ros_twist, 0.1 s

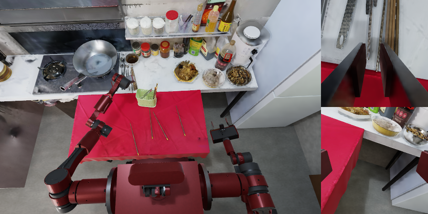R 386 -423 131, 92 0 -40, 13 -95 28, 92. L 752 234 88, 39 -6 -92, 21 -97 15, 15. Camera 18 -21 1273, 40 0 -92, -4 -100 -2

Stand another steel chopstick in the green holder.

right_twist: {linear: {x: 0.000, y: 0.000, z: 0.000}, angular: {x: 0.00, y: 0.00, z: 0.00}}
right_gripper: {position: 0.092}
left_twist: {linear: {x: 0.009, y: -0.001, z: -0.131}, angular: {x: 0.09, y: -0.15, z: -0.10}}
left_gripper: {position: 0.015}
